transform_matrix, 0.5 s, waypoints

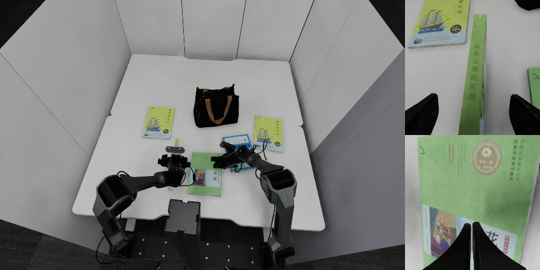R 376 -62 62, 12 53 -84, 6 -85 -53, 0. L 366 141 136, 72 19 -66, 6 -98 -21, 65. Camera -127 -21 1084, 56 3 -83, 8 -100 1
right matrix: 0.991 0.058 0.117 0.376 -0.013 -0.846 0.532 -0.062 0.130 -0.529 -0.838 0.062; gripper: 0.000
left matrix: 0.687 0.063 0.724 0.366 -0.110 -0.976 0.189 0.141 0.718 -0.209 -0.664 0.136; gripper: 0.065

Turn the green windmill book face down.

left matrix: 0.684 0.051 0.728 0.365 -0.100 -0.982 0.162 0.131 0.723 -0.183 -0.666 0.136; gripper: 0.000
